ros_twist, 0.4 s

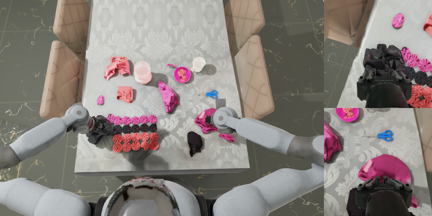R 408 -286 61, 26 -1 -96, -5 -100 0, 10. L 376 318 43, 9 3 -100, 34 -94 1, 39. Camera 56 -40 1236, 34 1 -94, -2 -100 -1

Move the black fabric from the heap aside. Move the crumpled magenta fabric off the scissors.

right_twist: {linear: {x: 0.000, y: 0.001, z: 0.001}, angular: {x: 0.00, y: 0.00, z: 0.00}}
right_gripper: {position: 0.000}
left_twist: {linear: {x: 0.000, y: 0.000, z: 0.000}, angular: {x: 0.00, y: 0.00, z: 0.00}}
left_gripper: {position: 0.000}
